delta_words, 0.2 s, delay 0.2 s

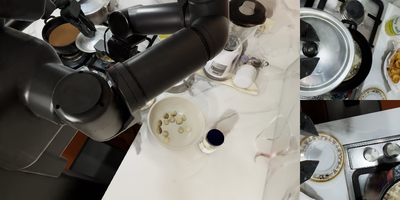R -99 736 432, 0 100 0, 57 0 82, 46. L -285 687 702, 44 90 -4, -9 0 -100, 30. Camera 870, -1 90 44, 100 1 0

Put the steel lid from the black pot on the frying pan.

R right 0 close 1 L right 82 up 3 near 34 tipaway 5 cw 18 tipleft 3 close 30
